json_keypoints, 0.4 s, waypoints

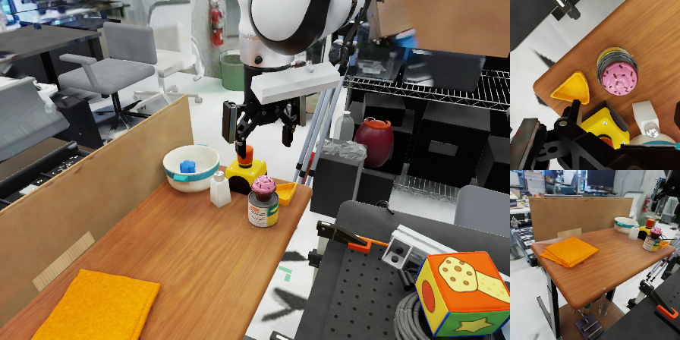R 488 -114 166, 1 -1 -100, 62 78 0, 89. Camera 254 422 507, 36 -76 -55, -90 -43 0
{"arm": {"points": [487.1, -113.1, 285.9, 454.3, -157.2, 166.0, 522.1, -71.6, 165.8]}}

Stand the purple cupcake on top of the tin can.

{"arm": {"points": [488.4, -112.3, 287.2, 454.7, -155.4, 167.3, 522.7, -70.0, 167.2]}}
